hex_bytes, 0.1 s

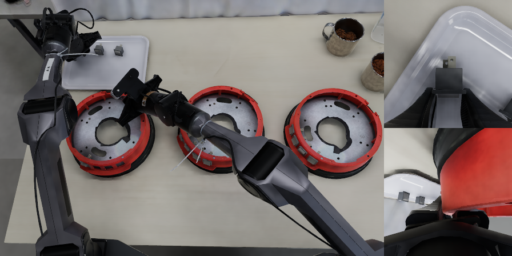R -232 788 427, -65 60 46, -59 0 -81, 12. L -403 820 598, -22 93 30, 86 4 50, 24. Camera 853, -6 92 39, 100 7 0

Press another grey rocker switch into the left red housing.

800800800800800800FFF7C075A70B7B47D08BED45
